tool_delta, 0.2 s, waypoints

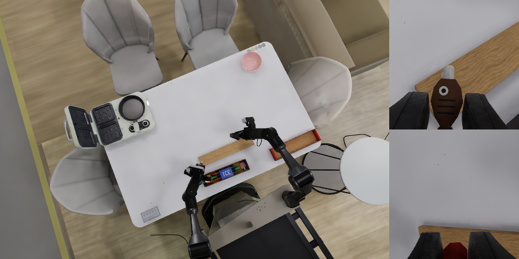R 218 1342 167, -67 74 7, 73 65 18, 16. L 24 1371 -15, 30 70 65, 95 -14 -28, 20. Camera 1497, -1 99 15, 100 1 0

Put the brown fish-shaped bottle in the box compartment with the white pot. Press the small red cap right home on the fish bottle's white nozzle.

R467471511514488505495 L507520504491505504495
